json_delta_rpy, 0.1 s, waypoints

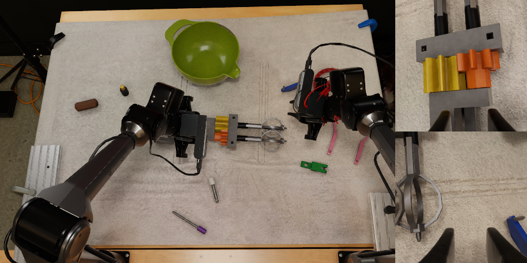R 371 -163 92, 38 52 -76, 92 -20 33, 22. L 324 67 80, 20 -53 -82, -94 11 -31, 25. Camera -33 17 968, 37 6 -93, 0 -100 -7

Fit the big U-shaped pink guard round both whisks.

{"right": {"position": {"x": 8.9, "y": -26.1, "z": -4.1}, "rotation": {"roll": -5.0, "pitch": 3.9, "yaw": -3.6}, "grip": 0.21}, "left": {"position": {"x": 5.3, "y": 23.5, "z": -12.3}, "rotation": {"roll": 3.7, "pitch": 5.2, "yaw": 1.8}}}
